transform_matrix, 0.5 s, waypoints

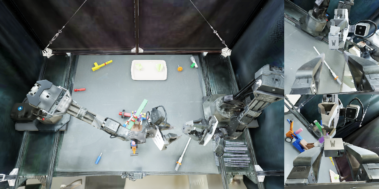R -133 -212 213, 6 98 17, 53 -18 83, 37. L -149 -166 214, 16 -93 -33, -83 -31 47, 44. Camera -319 -5 974, 41 -2 -91, -2 -100 2
right matrix: -0.845 0.532 0.060 -0.133 -0.043 -0.179 0.983 -0.212 0.534 0.828 0.175 0.213; gripper: 0.037
left matrix: 0.541 -0.825 0.160 -0.149 -0.199 -0.310 -0.930 -0.166 0.817 0.472 -0.332 0.214; gripper: 0.044

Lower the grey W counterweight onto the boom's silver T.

right matrix: -0.845 0.532 0.059 -0.133 -0.044 -0.179 0.983 -0.212 0.533 0.828 0.174 0.213; gripper: 0.000
left matrix: 0.542 -0.824 0.162 -0.144 -0.179 -0.302 -0.937 -0.169 0.821 0.479 -0.311 0.225
